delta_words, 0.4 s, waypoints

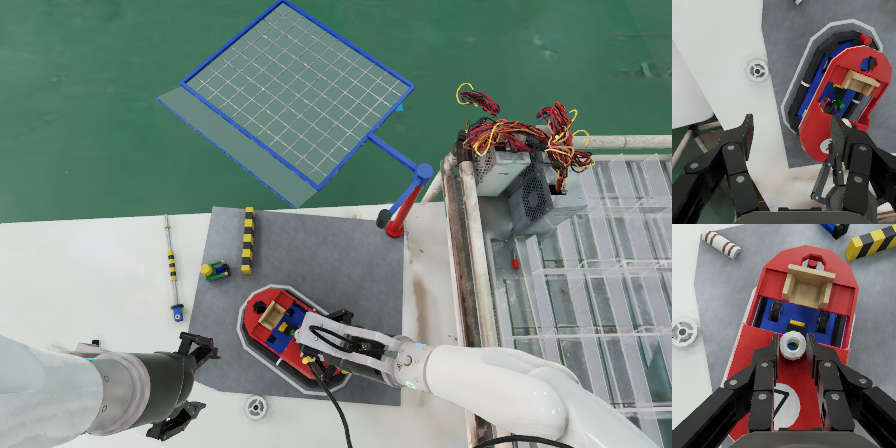R -33 779 65, -61 77 21, 33 0 94, 23. L -165 642 -10, 10 99 3, 23 -5 97, 63. Camera 918, 4 94 34, 100 -4 0

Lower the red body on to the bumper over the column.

R left 1 down 7 near 1 tipaway 0 close 23 L right 0 open 1
